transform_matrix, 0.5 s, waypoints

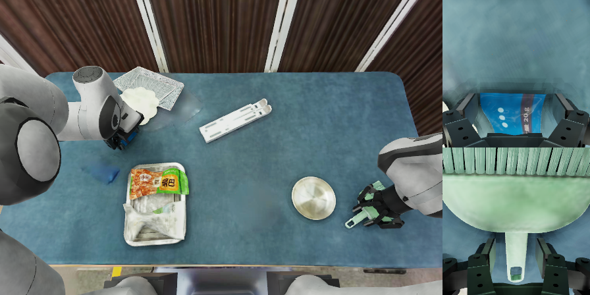R 237 -437 25, -20 35 -91, -86 -51 -1, 39. L 510 326 15, -5 3 -100, -86 51 6, 72. Camera 108 -7 852, 40 1 -92, -1 -100 -1
right matrix: 0.468 -0.860 -0.201 0.237 -0.785 -0.509 0.352 -0.437 -0.406 -0.007 -0.914 0.025; gripper: 0.039
left matrix: -0.513 -0.857 -0.048 0.510 -0.859 0.512 0.029 0.326 0.000 0.057 -0.998 0.015; gripper: 0.072

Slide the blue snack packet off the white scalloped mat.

right matrix: 0.472 -0.860 -0.195 0.245 -0.782 -0.510 0.359 -0.452 -0.408 -0.017 -0.913 0.064; gripper: 0.085
left matrix: -0.513 -0.857 -0.046 0.511 -0.859 0.512 0.029 0.327 -0.001 0.055 -0.998 0.014; gripper: 0.058
